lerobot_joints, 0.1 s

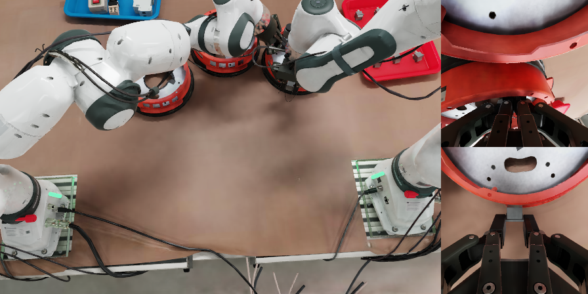R joints 37 1 6 -153 0 153 64, 300 -237 66, -1 0 -100, -36 -93 0, 24. L joints -62 64 8 -62 -41 155 -107, 470 -241 50, 13 -55 -83, 96 -13 23, 0. Camera -249 8 1085, 34 -2 -94, -7 -100 0
{"right_j1.pos": 37.5, "right_j2.pos": 0.7, "right_j3.pos": 5.6, "right_j4.pos": -152.9, "right_j5.pos": 0.2, "right_j6.pos": 153.0, "right_j7.pos": 64.4, "right_grip.pos": 29, "left_j1.pos": -62.0, "left_j2.pos": 63.9, "left_j3.pos": 7.8, "left_j4.pos": -61.8, "left_j5.pos": -40.8, "left_j6.pos": 155.0, "left_j7.pos": -107.0, "left_grip.pos": 0}

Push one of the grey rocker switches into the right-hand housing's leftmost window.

{"right_j1.pos": 37.8, "right_j2.pos": 1.6, "right_j3.pos": 5.8, "right_j4.pos": -151.9, "right_j5.pos": -0.5, "right_j6.pos": 153.0, "right_j7.pos": 65.5, "right_grip.pos": 0, "left_j1.pos": -62.0, "left_j2.pos": 64.1, "left_j3.pos": 7.8, "left_j4.pos": -63.8, "left_j5.pos": -40.6, "left_j6.pos": 154.1, "left_j7.pos": -106.6, "left_grip.pos": 0}
